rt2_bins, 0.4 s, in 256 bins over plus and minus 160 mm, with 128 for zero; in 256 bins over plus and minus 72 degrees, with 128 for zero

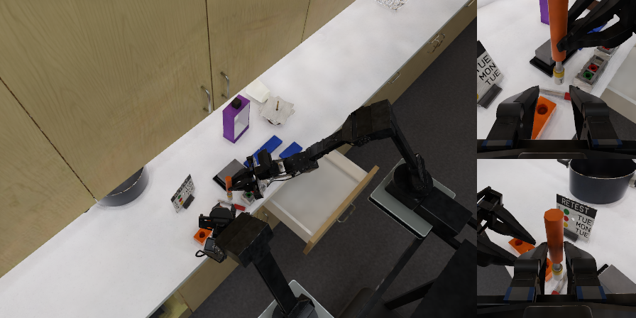R 426 103 169, 56 76 -34, 80 -60 -2, 19. L 396 157 130, 57 -70 -42, -78 -63 0, 39. Camera 29 487 1264, 35 -37 -86, -71 -70 1

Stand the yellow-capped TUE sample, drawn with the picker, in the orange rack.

0 128 129 128 128 128 128 229 146 101 110 128 128 128 106
